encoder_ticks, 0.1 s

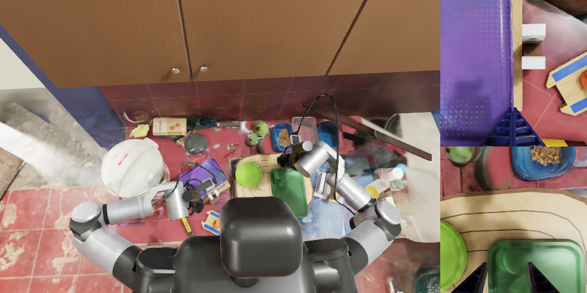R joints -35 -57 29 -107 -55 77 -44, 424 -248 163, 37 11 -92, -5 -99 -14, 41. L joints -47 66 -64 -132 46 67 69, 298 133 139, 26 -24 -94, -86 -50 -11, 2. Camera 8 49 1307, 41 -2 -91, -5 -100 -1
1647,1400,2376,827,1426,2929,1552,41,1510,2794,1318,550,2572,2815,2829,2

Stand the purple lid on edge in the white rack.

1704,1359,2274,726,1332,2936,1600,40,1467,2800,1394,534,2690,2853,2802,0
